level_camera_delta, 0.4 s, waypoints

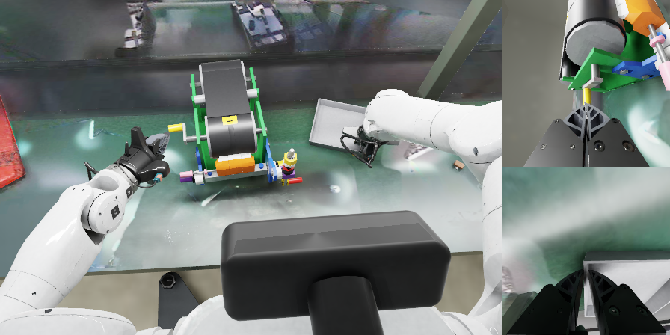R 331 853 583, 8 94 33, -97 -1 26, 6. L -207 696 490, 37 33 87, 6 93 -37, 0. Camera 872, 0 87 50, 100 0 0

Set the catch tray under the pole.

R492497468500500500494 L500500500500500500500
